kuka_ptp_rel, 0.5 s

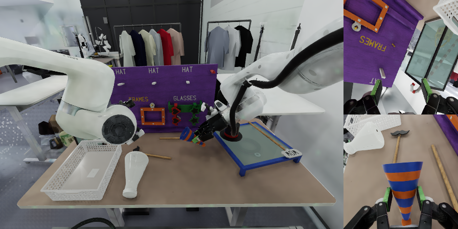R joints 30 11 -15 -125 71 123 -113, 522 -105 97, -1 80 -60, 99 -9 -13, 46. L joints -46 -22 6 -146 93 121 35, 506 231 270, 88 35 -30, -46 79 -40, 74. Camera -74 -17 558, 88 2 -48, 1 -100 -4

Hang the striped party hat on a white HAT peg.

R: PTP_REL {A1 -1.45, A2 -2.24, A3 -0.03, A4 -1.24, A5 7.02, A6 -2.35, A7 15.37}
R: GRIP(6.7)
L: PTP_REL {A1 1.37, A2 -2.47, A3 2.30, A4 0.54, A5 -1.87, A6 3.28, A7 -15.34}
L: GRIP(73.8)
